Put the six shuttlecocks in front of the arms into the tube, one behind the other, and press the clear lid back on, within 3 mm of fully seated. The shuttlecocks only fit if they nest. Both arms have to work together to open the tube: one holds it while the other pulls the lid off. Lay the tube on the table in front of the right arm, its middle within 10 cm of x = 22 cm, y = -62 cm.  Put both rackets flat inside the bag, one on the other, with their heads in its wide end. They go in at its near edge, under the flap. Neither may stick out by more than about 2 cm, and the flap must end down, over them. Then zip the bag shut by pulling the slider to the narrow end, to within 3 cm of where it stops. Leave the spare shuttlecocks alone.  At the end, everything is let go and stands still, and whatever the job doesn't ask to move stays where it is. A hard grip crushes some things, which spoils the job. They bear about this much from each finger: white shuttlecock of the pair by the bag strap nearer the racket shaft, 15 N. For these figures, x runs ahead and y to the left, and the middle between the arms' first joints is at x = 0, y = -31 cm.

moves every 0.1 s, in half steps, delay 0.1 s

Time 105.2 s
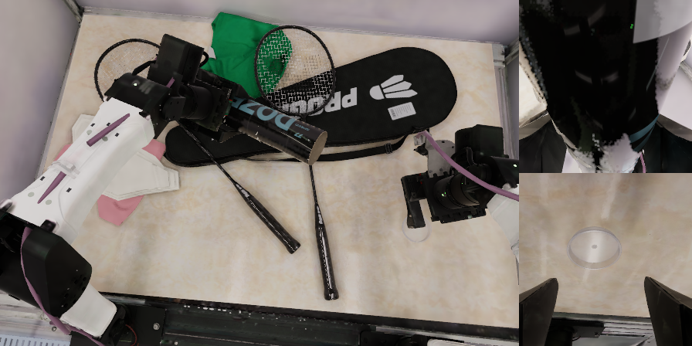C575 R591676274504600506599495516081 L492657328544583534533449580062

R496510476490502505500 L502504500
R499502486494500503500 L502504500
R499500490
R499498494
R500498496
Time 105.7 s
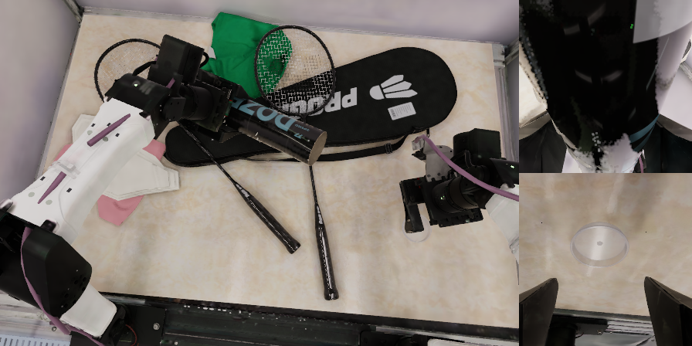C575 R590678272501600503599498515081 L492658328544583534533450580062

hold
hold
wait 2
R500512500
R500526500
R500538500
